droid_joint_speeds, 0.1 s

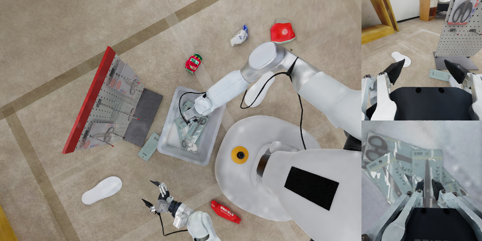R joints -3 61 -81 70 71 -27 1, 443 -89 26, 17 27 -95, 79 -61 -3, 18. L joints 57 -20 15 -112 -65 -10 -37, 505 324 309, 90 0 -43, 0 -100 0, 95. Camera 465 -18 1184, 1 -4 -100, -93 -37 0

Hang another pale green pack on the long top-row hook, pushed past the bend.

[0.06, -0.08, 0.03, 0.18, 0.02, -0.10, 0.08, 0.95, 0.00, 0.00, 0.00, 0.00, 0.00, 0.00, 0.00, 0.00]
